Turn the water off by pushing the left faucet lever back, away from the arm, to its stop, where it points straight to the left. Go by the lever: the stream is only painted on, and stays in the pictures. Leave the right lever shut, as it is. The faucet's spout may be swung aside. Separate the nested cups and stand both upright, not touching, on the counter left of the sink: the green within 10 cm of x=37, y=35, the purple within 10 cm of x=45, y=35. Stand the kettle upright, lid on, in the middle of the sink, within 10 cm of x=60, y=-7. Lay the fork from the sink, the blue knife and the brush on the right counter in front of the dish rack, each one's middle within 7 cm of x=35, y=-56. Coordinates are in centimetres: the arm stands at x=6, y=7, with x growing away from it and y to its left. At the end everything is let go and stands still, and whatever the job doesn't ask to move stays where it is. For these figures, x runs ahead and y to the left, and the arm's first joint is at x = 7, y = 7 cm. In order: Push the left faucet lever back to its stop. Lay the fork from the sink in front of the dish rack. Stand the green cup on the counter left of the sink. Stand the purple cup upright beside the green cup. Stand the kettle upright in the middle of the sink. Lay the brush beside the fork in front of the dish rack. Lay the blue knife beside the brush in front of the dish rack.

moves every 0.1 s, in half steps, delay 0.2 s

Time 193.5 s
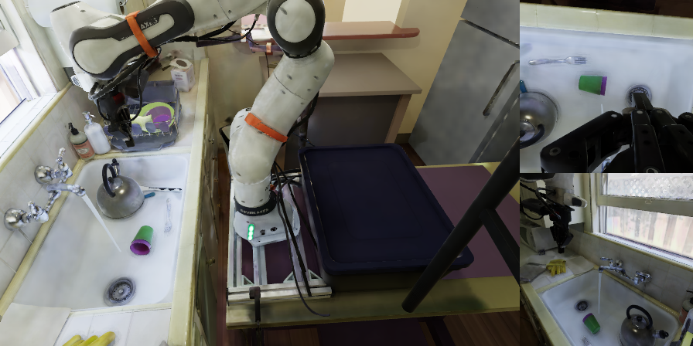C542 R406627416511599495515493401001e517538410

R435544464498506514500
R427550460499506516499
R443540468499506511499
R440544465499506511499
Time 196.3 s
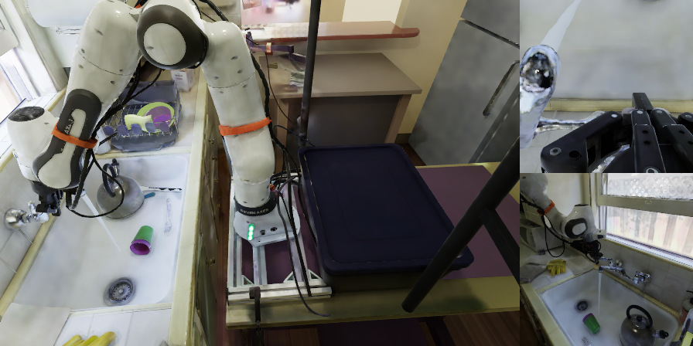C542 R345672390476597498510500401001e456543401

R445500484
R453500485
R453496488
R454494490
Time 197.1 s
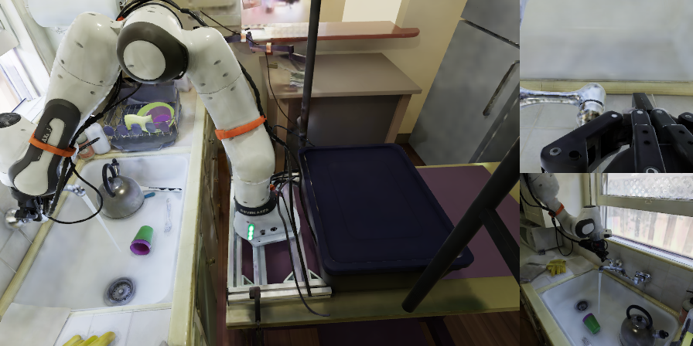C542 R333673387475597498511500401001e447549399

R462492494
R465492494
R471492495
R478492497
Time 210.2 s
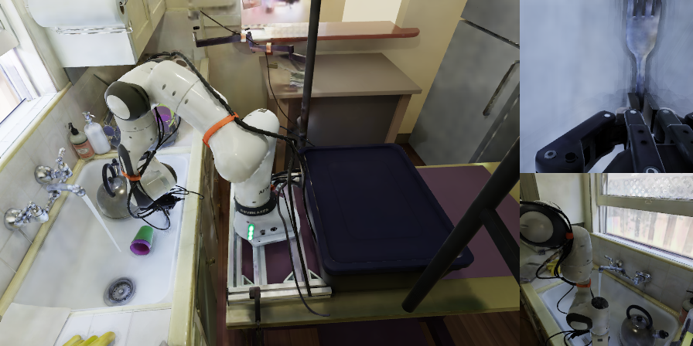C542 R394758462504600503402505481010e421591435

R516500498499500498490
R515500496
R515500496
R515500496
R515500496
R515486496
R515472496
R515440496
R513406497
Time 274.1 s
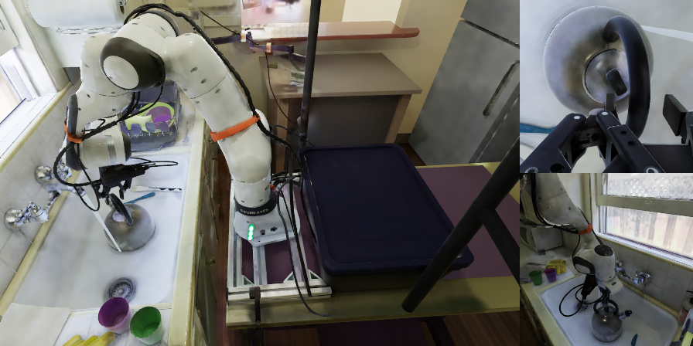C542 R362706435483597485432477431051e438556409

R511478504
R514448512
R519420518502496499500
R524398545502490499500
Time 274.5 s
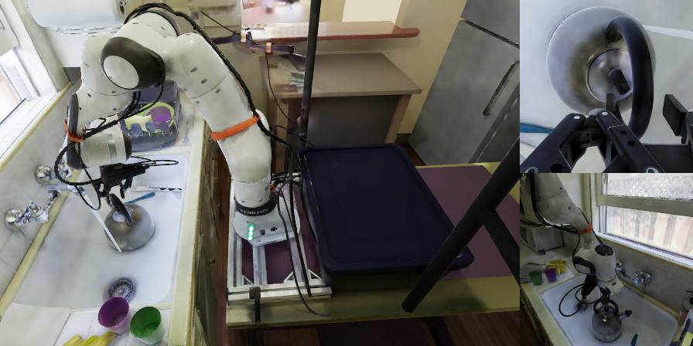C542 R362705436484598485431478431051e439555409

R530386565504486499500
R534406580506482498500
R535432584509482498500
R532458581509480498500
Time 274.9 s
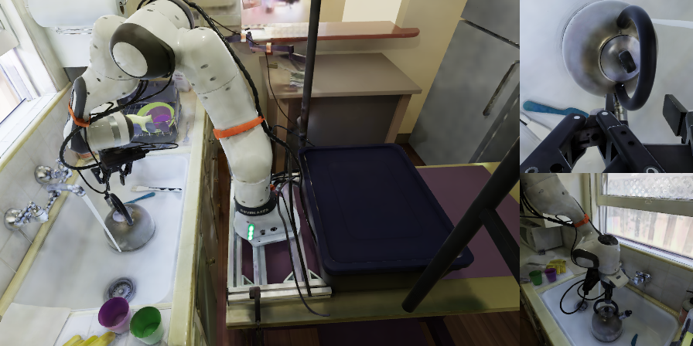C542 R365692444485598486434480428051e446549410

R529490581510476497494
R527514585512474496494
R524528590514474495500
R521544593515472493500
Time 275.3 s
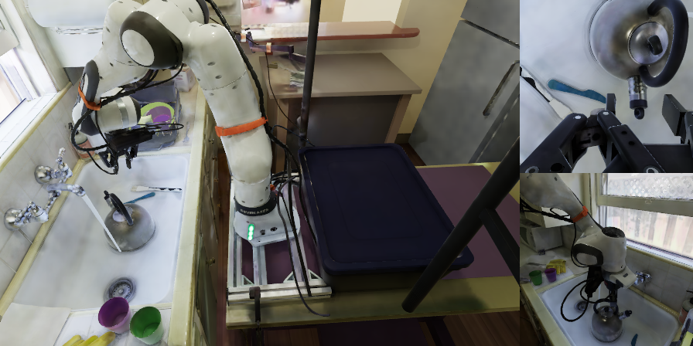C542 R370685456487599489439483422047e452546413

R515556595517472492500
R510566595518472494500
R506574594519470495495
R505582592521468494494
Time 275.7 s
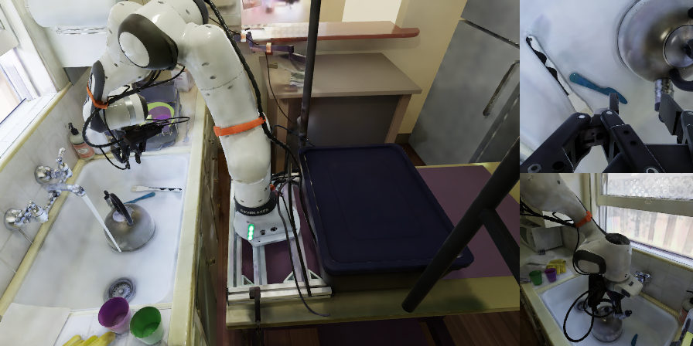C542 R375689467491599492447489416045e449548416

R501586587519468495500
R500592578519468495500
R499598574519468495500
R498602570519466495500
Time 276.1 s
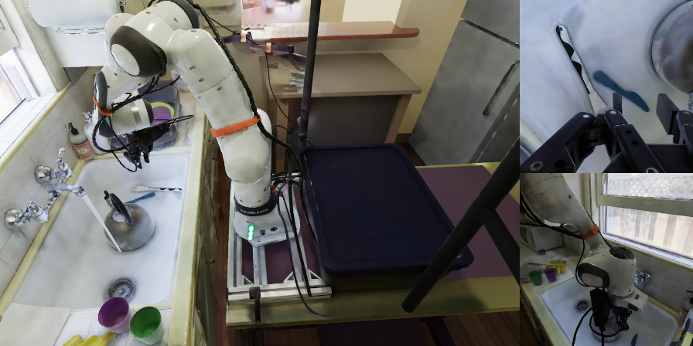C542 R380699478495600499458497409039e442554419

R497606562518466497500
R498608557516466495500
R500610553516466495500
R498612550515468496500
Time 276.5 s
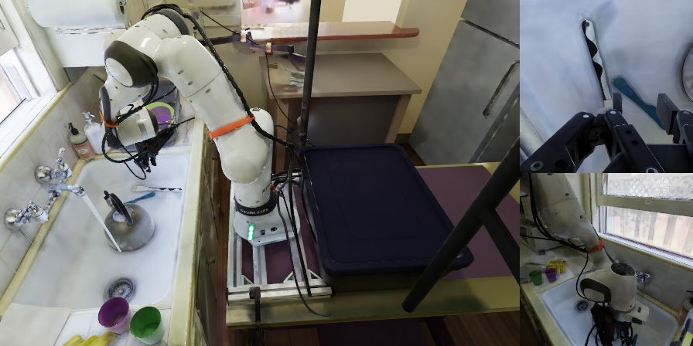C542 R383711486498600505471505404039e435562424

R497614548515468496500
R495614546513470497500
R491586537510476500500
R487582535508482501500
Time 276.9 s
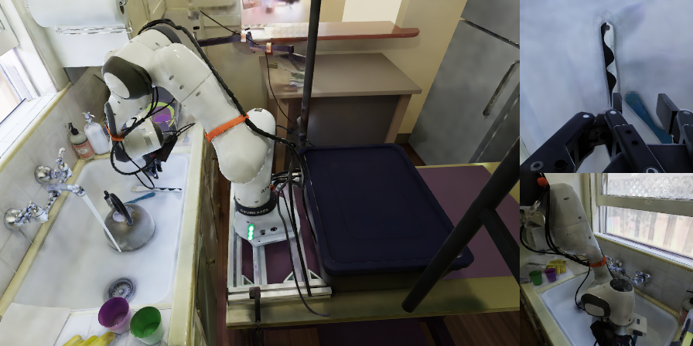C542 R385725491500599511484511402039e429571428

R484576532507484502500
R483574531507486502500
R485572527507488502500
R485564524506490501500
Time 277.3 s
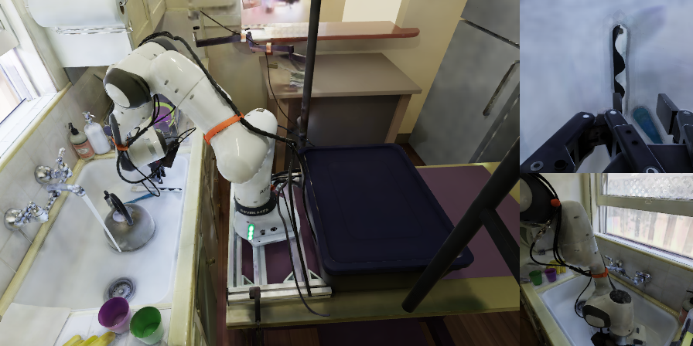C542 R386735494501599513491513401039e425580432

R486556521504490502500
R485548519504492502500
R483542518504492505500
R485540517504492505500
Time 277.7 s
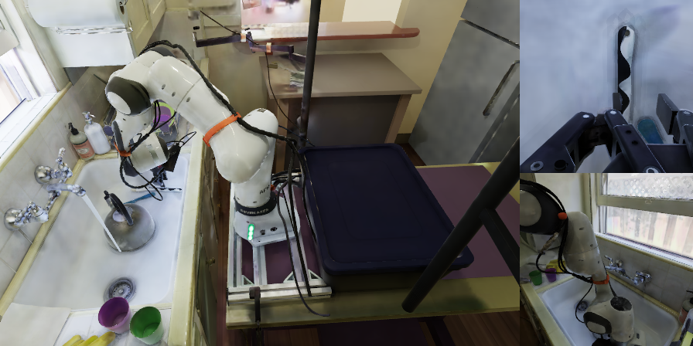C542 R386742496502599514493514401039e423586435

R487540515504492505500
R487538515502492503500
R488536514502494503500
R487530513502494503500
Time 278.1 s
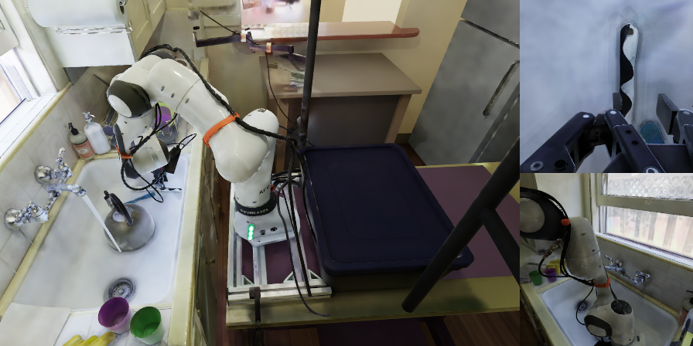C542 R386745497501599514494514401039e422589436

R489526511502494503500
R487522510504494505500
R489520509504494505500
R489518509502494503500
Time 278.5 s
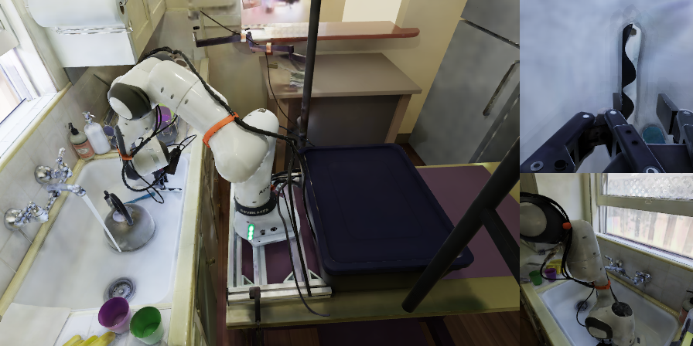C542 R386747497502599514494515401039e422590437

R492518509502494503500
R490518510502494503500
R492518509502494503500
R492518509502494503500
R492518509502494503500
R490518507502494503500
R490518507502494503500
R492516509502494503500
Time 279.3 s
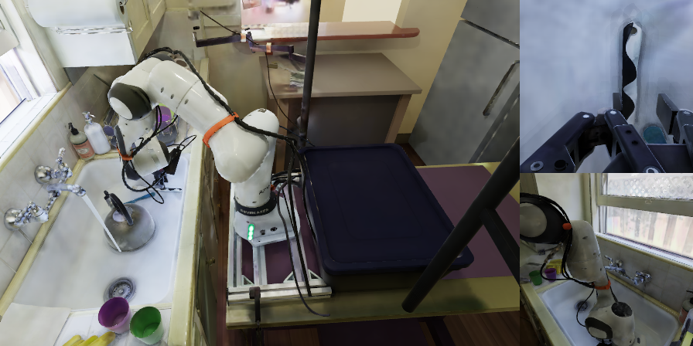C542 R386747497501599515494515401039e422591437

R493514508504494502500
R493512508
R492512506
R494512505
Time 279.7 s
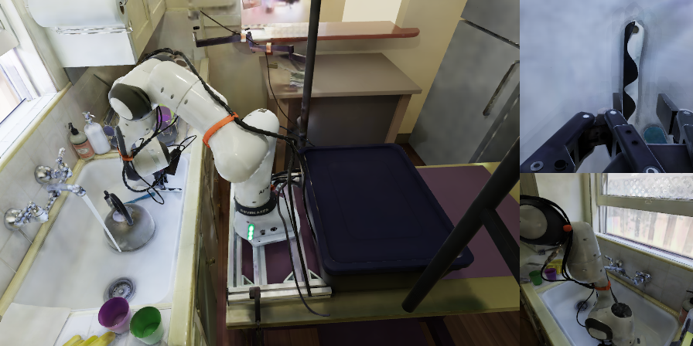C542 R385748498501599515495515401039e422591438

R494512505
R494512505
R494512505
R494510505
R494510505
R495508504
R497504502
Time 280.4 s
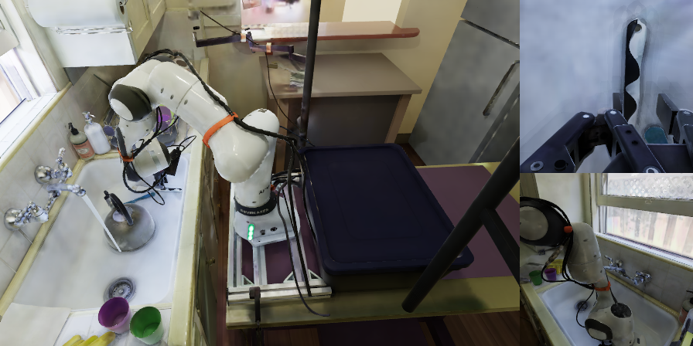C542 R385748498500599516496516401039e422592438

R497502502
R497502502
hold
hold
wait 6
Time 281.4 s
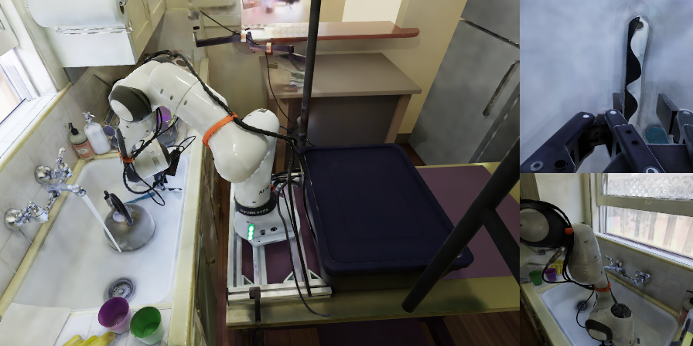C542 R384749498500599516497516401039e421593438

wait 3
R501512502
R500522503
R501528504
R499530506
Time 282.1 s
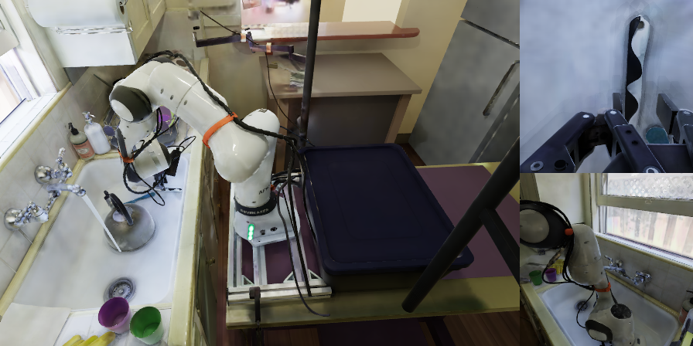C542 R384749498500599516497516401039e421593438

R499528506
R498524507
R496520505
R496518505
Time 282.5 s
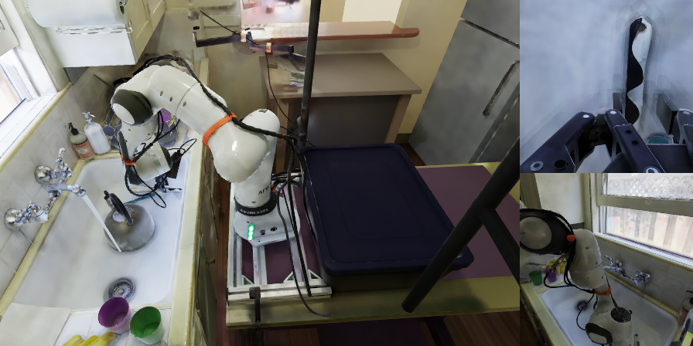C542 R385753499500599516497516401039e421597439

R496518505
R498512504
R498508504
R498504501
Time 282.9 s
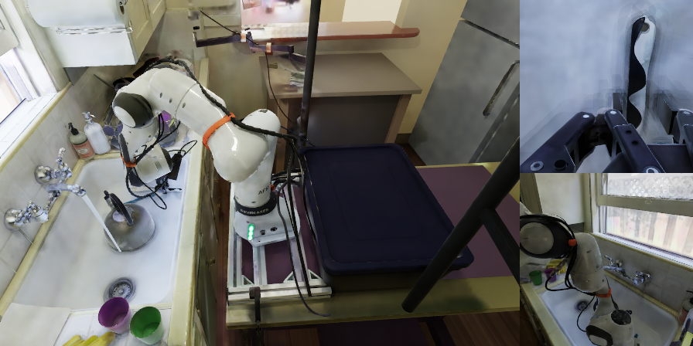C542 R385756499500599516497516401039e421599440

hold
hold
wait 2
R498500501500502500461
R500500500500502500461
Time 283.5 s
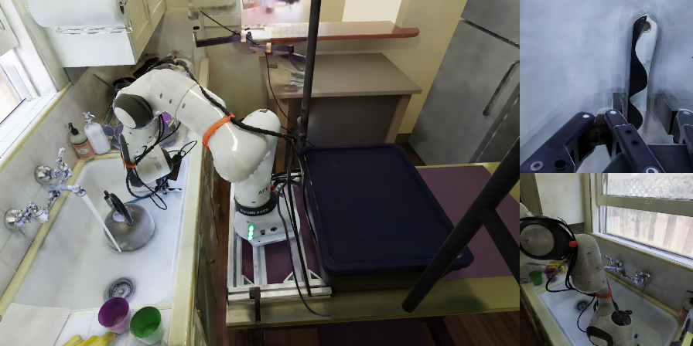C542 R384757499500599516497516401039e421600440

R500500500500502500464
R503502500499502498473
R503500500500502500482
R503500500500502500482
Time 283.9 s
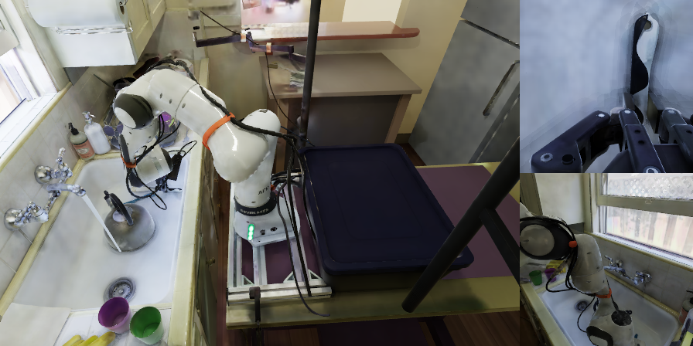C542 R384757499499599516497516401018e421600440

R503500500499502498482
R502500499
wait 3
R498488497
R495474494
R491442492
R489410486
R497370480497506500490
R510340470494510499490
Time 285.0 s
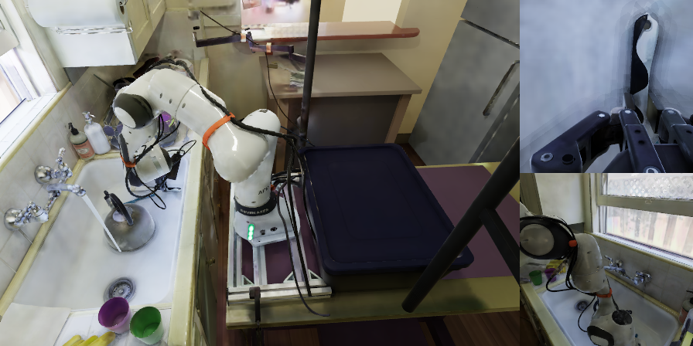C542 R382755500499599517497517402018e421598440

R533326452488522501490
R541364451488520501490
R554366439485526504490
R565368430482534506490
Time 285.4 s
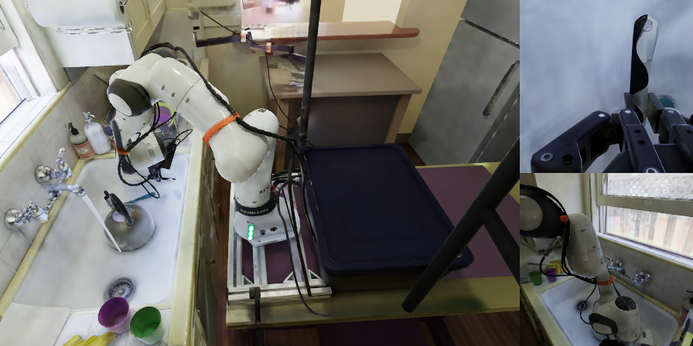C542 R380737500497599517493517402018e424585436

R572356422479542509490
R558384431482534506490
R569384429482538509490
R585388430480542510490
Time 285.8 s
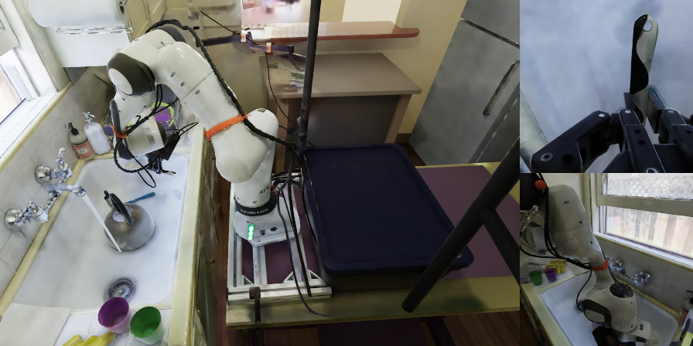C542 R385721496496599512479511403018e432569433

R601402435480544510490
R608414440483544511490
R606426444483542511490
R605442450483540511490
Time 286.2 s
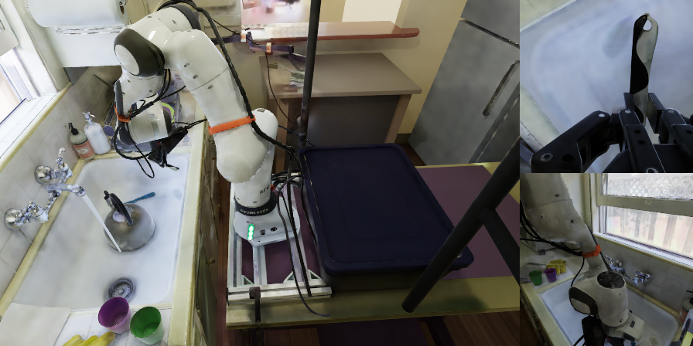C542 R395708492493600507461504408018e442557429

R606454457483538511490
R608460463483538511490
R581468468487528510490
R579472475487528510490
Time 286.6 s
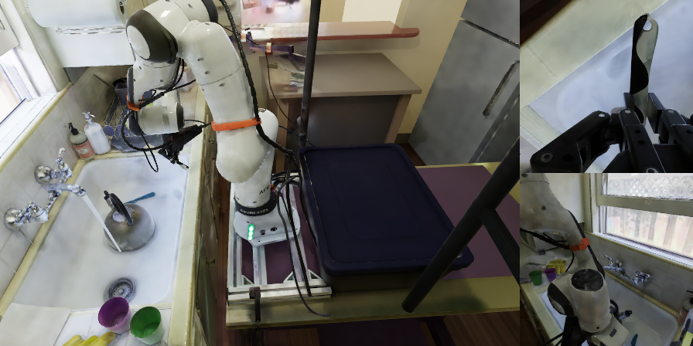C542 R409702489491600504445498417018e452549427

R579474482489530511490
R585478490487532513490
R584480511485536514490
R576480527485540514490
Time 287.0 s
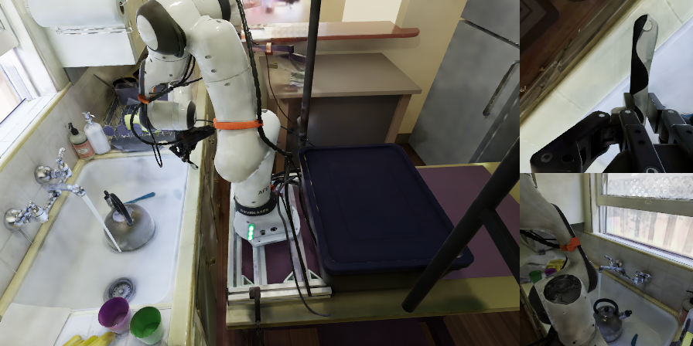C542 R421700489489599502433494426018e459545428

R552480525487532513490
R529484541488532514490
R507486555487534515490
R497490565488534514490
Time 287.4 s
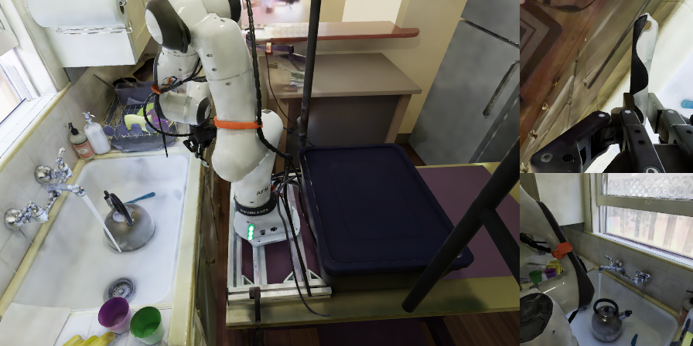C542 R434699495486599499421489440018e463544431

R487498578489534511490
R478508583487532510490
R469514587489532509490
R472514565489526506490
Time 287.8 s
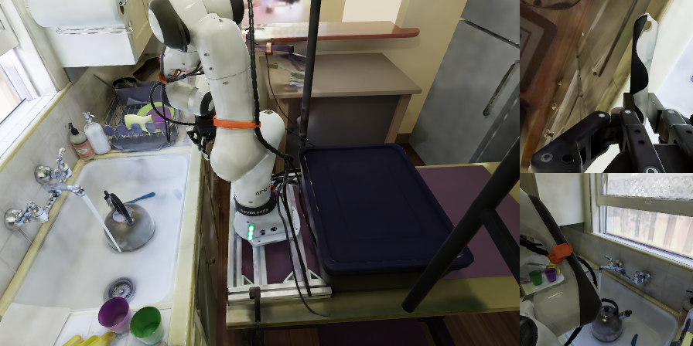C542 R434697505480598498414482452018e464545434

R468516567489524506490
R465514570489526506490
R461512583489528509490
R467510566490522507490
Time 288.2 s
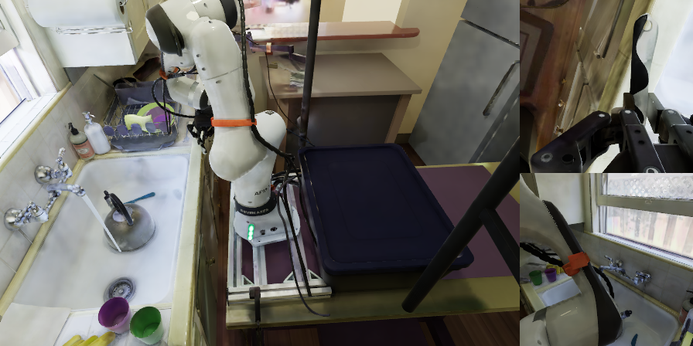C542 R431698517478598498410479463018e459550440

R468510570490522507490
R463510574490524507490
R459508584492528509490
R463508566492522509490
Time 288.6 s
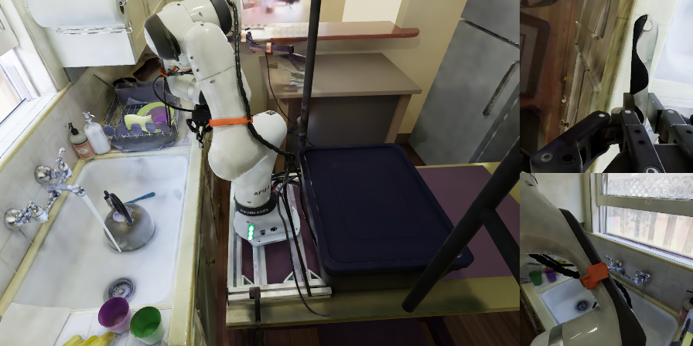C542 R428699527477597497407477472018e455555445

R461514568492522509490
R460518566490522507490
R456518567490522507490
R455526557493516508490
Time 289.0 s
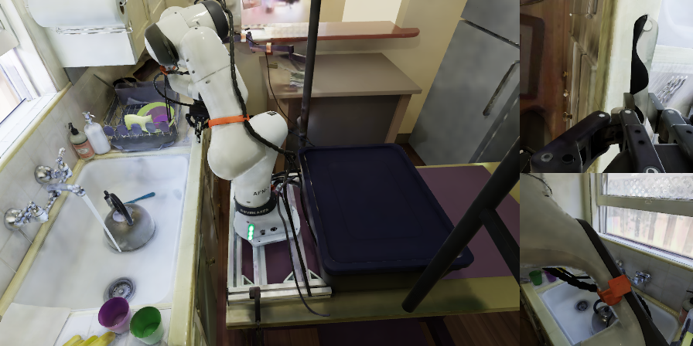C542 R424700538474597497405474482018e452561450

R457530543495512506490
R459532529495508506490
R460528520495506506490
R464522512495506506490
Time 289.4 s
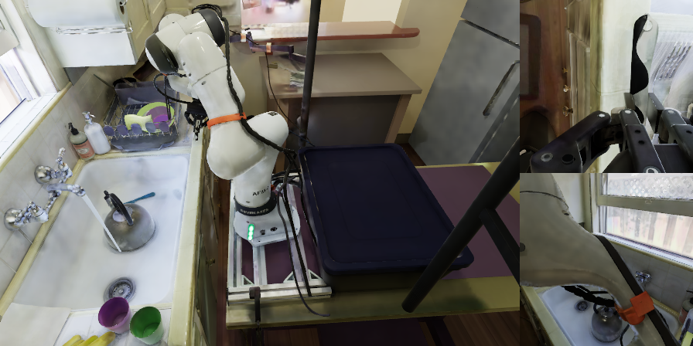C542 R421703546474596498404474488018e449568455

R469518509495506506490
R472514504496506508490
R476512501496504508490
R477512500496504508490
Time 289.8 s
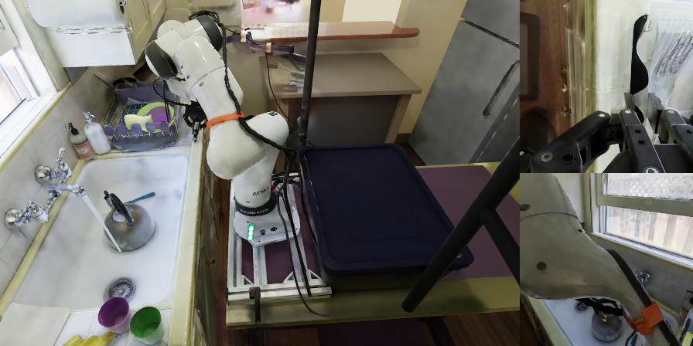C542 R418707548474597498404474489018e447572457

R477512500498504507490
R479508499498504507490
R480502497498504507490
R482498499498504507490
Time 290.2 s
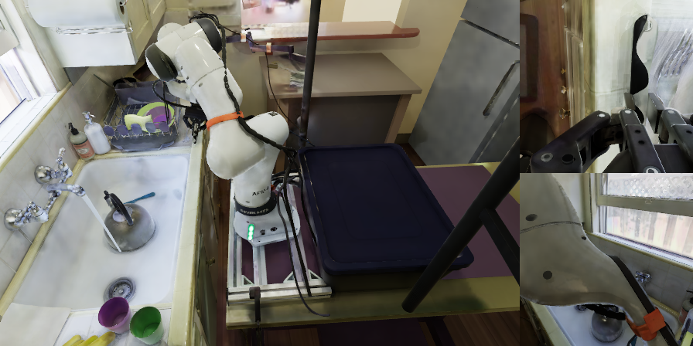C542 R417710549474597497404474489018e447574458

R482496499498504507490
R482496499498504507490
R483496498498504507490
R483496498498504507490
R485496497498502507490
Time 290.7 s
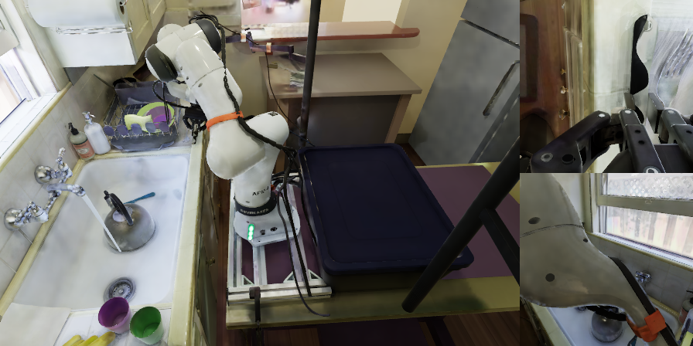C542 R417710549474596497404474490018e446575458

R488496497496502505490
R488498497
R489498496
R489498496
R489496496
R489496496
R489496496
R489496496
R489496496
R490496497
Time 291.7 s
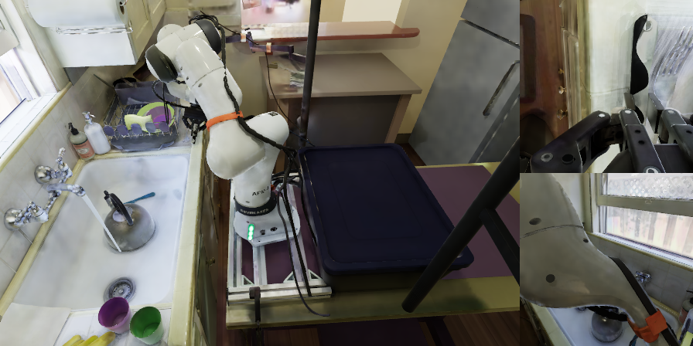C542 R416710549473596497404473490018e446575459

R493498498
hold
hold
hold
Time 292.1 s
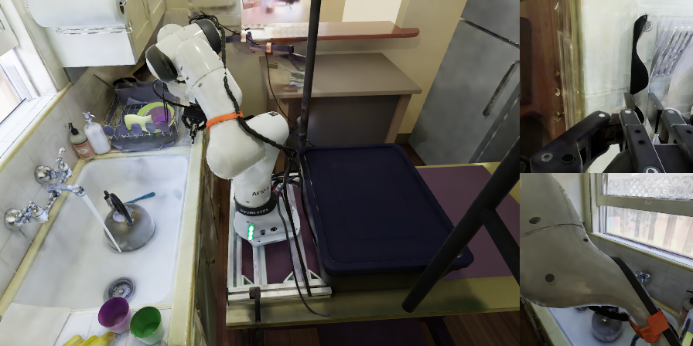C542 R415710549471596496405471491018e446575459

hold
R502500499500500500517
R502500499500500500517
R502500499500500500516
R502500499500500500509
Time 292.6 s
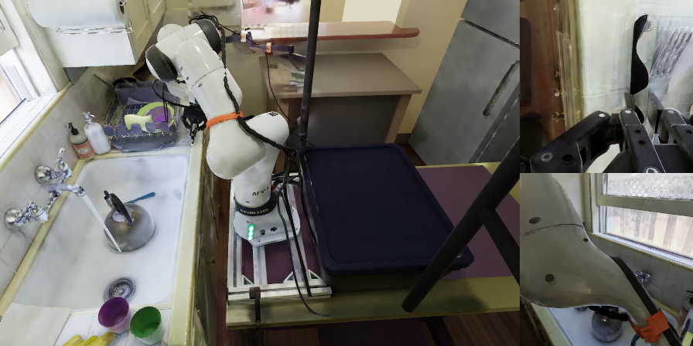C542 R415710549471596496405471491022e446575459

hold
hold
hold
hold
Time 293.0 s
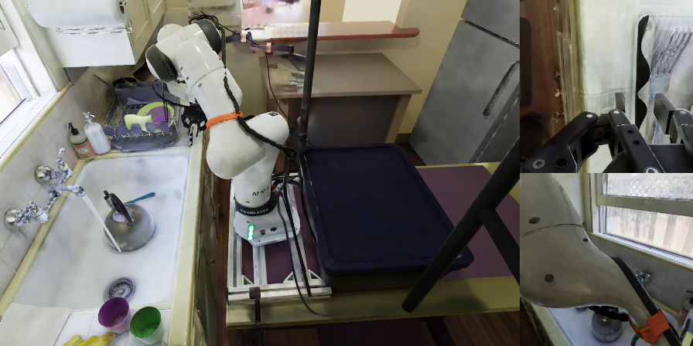C542 R415710549471596496405471491035e447574459

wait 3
R504488499
R507476500
R516442495502496499500
R525410491503492500500
R529400465503476498500
R529402440505460496500
R526416419505450494500
R523428409505446494500
